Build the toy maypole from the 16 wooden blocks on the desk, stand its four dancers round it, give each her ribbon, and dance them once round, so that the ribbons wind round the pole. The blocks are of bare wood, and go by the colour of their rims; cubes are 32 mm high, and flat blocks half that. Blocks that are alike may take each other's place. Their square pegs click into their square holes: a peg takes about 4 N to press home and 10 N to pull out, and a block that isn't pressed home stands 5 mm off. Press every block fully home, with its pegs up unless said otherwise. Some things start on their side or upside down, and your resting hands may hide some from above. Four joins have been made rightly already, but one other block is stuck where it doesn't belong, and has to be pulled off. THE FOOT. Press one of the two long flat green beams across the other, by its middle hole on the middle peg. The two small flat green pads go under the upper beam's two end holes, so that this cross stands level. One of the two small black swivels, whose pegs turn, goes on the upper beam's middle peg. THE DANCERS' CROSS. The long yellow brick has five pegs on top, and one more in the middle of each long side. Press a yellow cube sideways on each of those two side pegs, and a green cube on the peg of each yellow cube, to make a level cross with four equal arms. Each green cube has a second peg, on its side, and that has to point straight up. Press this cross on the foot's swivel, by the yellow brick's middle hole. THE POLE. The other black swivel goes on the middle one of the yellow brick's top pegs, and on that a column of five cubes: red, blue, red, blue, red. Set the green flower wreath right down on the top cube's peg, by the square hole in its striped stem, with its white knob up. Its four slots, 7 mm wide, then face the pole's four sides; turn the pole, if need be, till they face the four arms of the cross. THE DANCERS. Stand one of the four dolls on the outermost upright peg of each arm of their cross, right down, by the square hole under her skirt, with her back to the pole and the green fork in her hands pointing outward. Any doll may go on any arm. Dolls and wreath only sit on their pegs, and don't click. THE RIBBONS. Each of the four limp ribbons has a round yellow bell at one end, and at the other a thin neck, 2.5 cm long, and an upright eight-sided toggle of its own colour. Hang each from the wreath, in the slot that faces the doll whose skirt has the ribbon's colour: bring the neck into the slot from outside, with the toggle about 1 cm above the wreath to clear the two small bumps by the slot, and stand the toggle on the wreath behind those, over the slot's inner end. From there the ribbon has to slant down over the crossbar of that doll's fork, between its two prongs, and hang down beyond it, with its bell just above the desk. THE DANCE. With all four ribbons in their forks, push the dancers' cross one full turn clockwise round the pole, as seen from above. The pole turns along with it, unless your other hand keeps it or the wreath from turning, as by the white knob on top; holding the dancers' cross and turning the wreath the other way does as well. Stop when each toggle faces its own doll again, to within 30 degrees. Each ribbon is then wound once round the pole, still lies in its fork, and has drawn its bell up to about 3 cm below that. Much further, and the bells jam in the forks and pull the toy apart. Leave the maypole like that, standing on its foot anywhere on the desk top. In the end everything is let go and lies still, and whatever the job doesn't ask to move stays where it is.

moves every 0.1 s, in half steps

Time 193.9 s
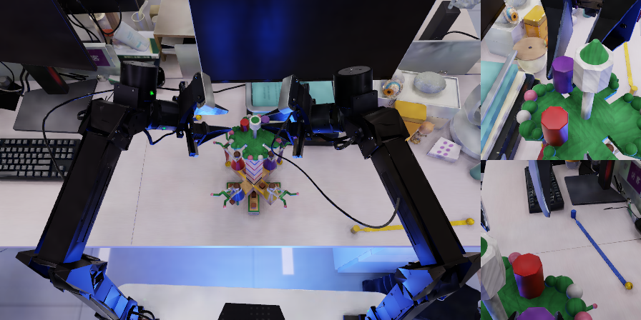C565 R502653341408535518519499598018 L486650340589543517518501402041

R497498498 L489496491
R498502499 L497498494
R498506499 L500498496
R498508499
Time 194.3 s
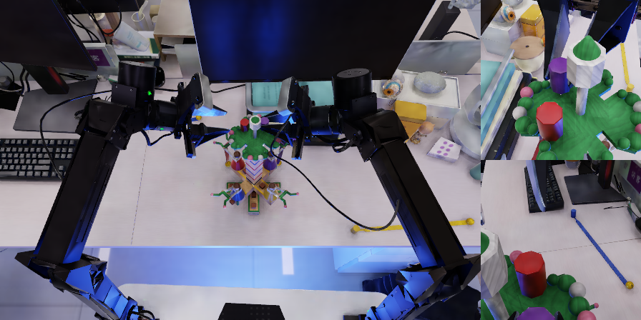C565 R502655341408535518519499598018 L485650339589543516517501401041

R500504500
R500500500
hold
hold
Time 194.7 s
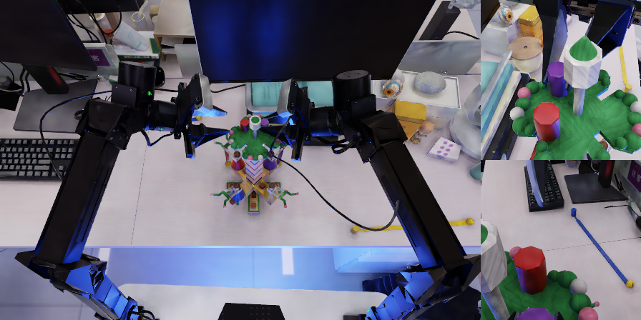C565 R502655340408535518519499598018 L485650338589543515516501401041

hold
hold
hold
hold
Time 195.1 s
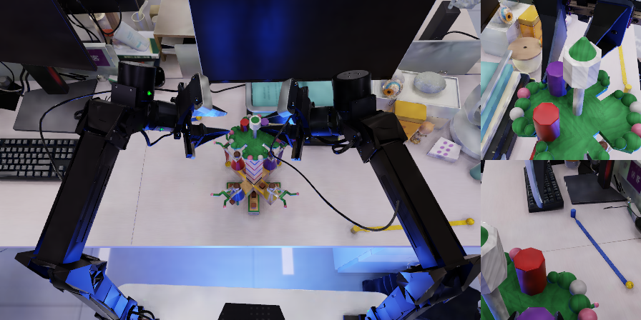C565 R502655340408535519519499598018 L485650338589543515516501401041

hold
hold
R500500500499498502525 L481516509492486505500
R500500500499498502525 L462530517487474511500
R500500500499498502517 L431556534478452517500
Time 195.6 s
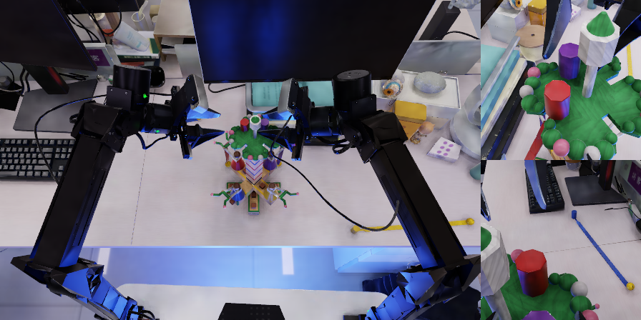C565 R502655340408534518519499598040 L480653340586547521526496404041

L411574545471436522500
R524492495 L398582551469426521500
R549484492 L396584550472422520500
R585496478500502493500 L395582552478420517500
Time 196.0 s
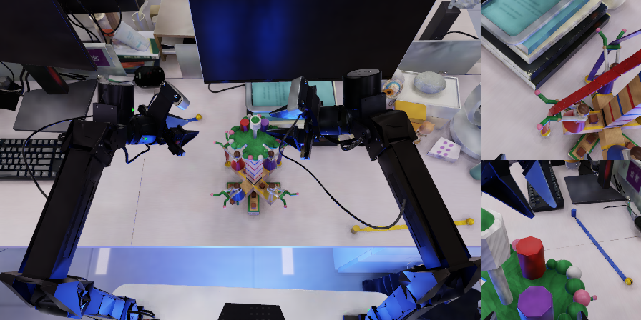C565 R508654340408535519520499598041 L462669347563564544566486426041

R606510465501502487500 L392580553481418517500
R603554456500500477500 L392578553487416513500
R589592451498500471500 L391578552492416514500
R583610449498498471500 L391574552495416513500
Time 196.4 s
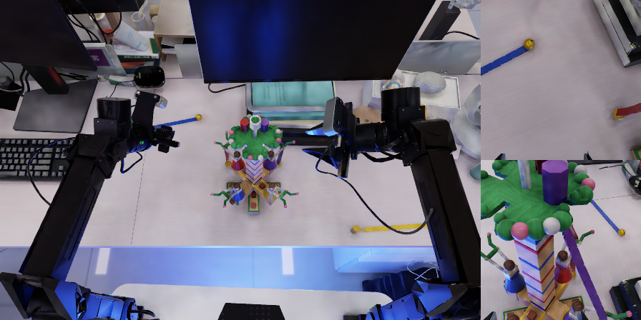C565 R527664332414547520521497598041 L443685355529574560595489469041

R586608453500496472500 L389572551496414511500
R586606453500492477500 L387578550497414512500
R584606452498488480500 L385582546497412512500
R583606449496486484500 L383578545501412514500
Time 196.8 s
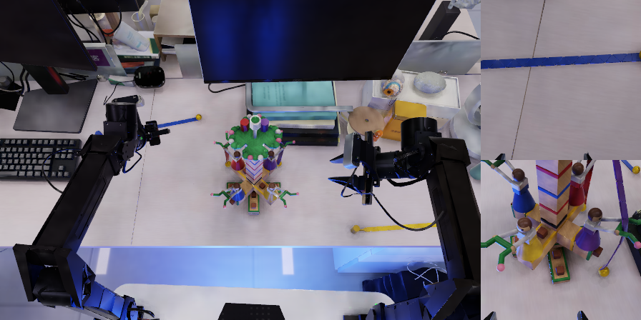C565 R544683324420558517518495598041 L423700363490578562598497521041

R583606449495484485500 L381578544505412515500
R584608448493484489500 L381576541513414517500
R583604447493482491500 L380572543520414521500
R581602445494480494500 L380568543527416525505
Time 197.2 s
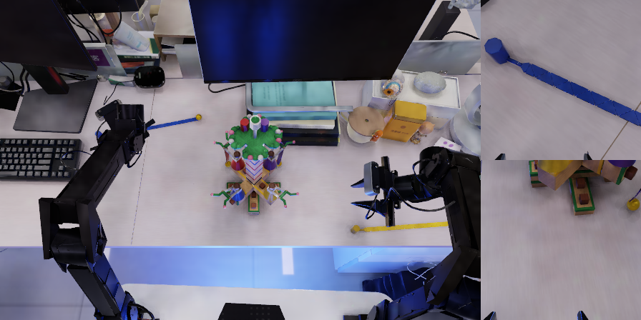C565 R561704316423564510510497599041 L402717371452572550575504566042

R581602445496480500500 L382566539530418527505
R580602443496480507500 L410544526525438521500
R578600442498478515500 L439520513519458516500
R553570453499482513505 L469498505512478512500
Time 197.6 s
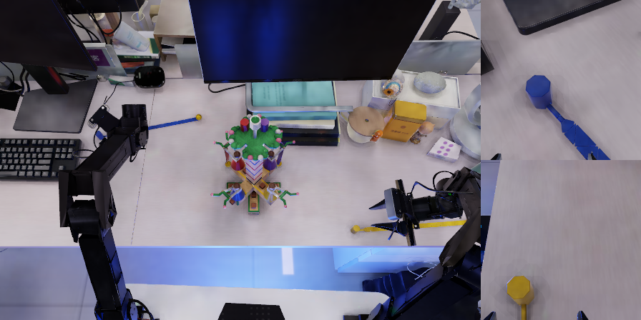C565 R577723307420561502501498600042 L389727377431561539550501587045

R529540466498486511505 L484494500507488509500
R507510481498490508500 L489496496502492508500
R497500485494494506500 L491494495500494507500
R495494485492496505500 L491496495500494507500
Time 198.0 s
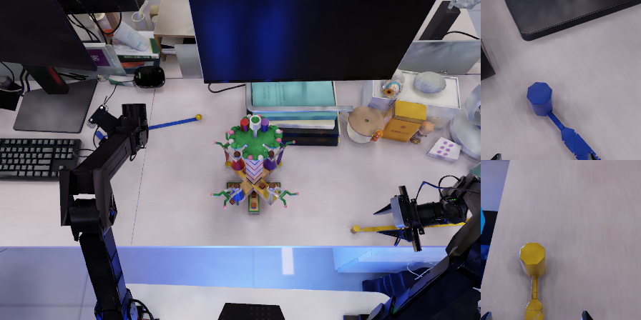C565 R581727306419559500497496600045 L388727377429560538548500588045

R495496485492498505500 L491496495501494505500
R494496487492498505500 L493498496500496504500
R494496487491498504500 L497498498
R494498490494498503500
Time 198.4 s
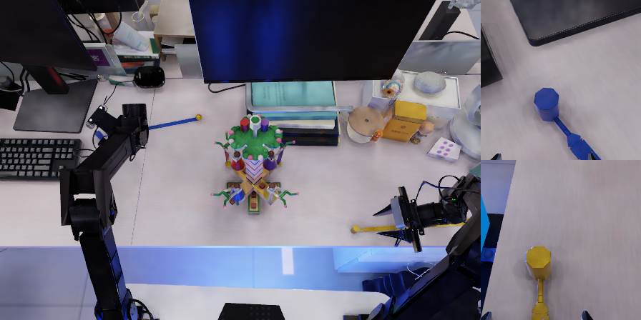C565 R580727305418558498496498600045 L387726376427558537546501589045

R497498494
hold
hold
hold
